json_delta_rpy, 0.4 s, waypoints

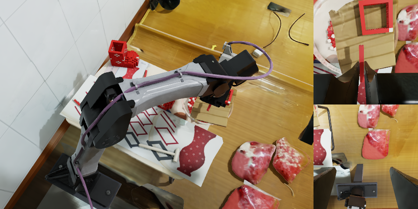R 277 -279 312, 50 -2 -86, -3 -100 0, 87. L 380 -33 124, 50 -5 -87, -2 -100 5, 7. Camera -20 -21 800, 41 18 -89, 44 -90 1

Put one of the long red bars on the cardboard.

{"right": {"position": {"x": 0.1, "y": 0.0, "z": 0.2}}, "left": {"position": {"x": -0.1, "y": -32.9, "z": -27.6}, "rotation": {"roll": 1.3, "pitch": 0.1, "yaw": 5.0}, "grip": 0.00}}
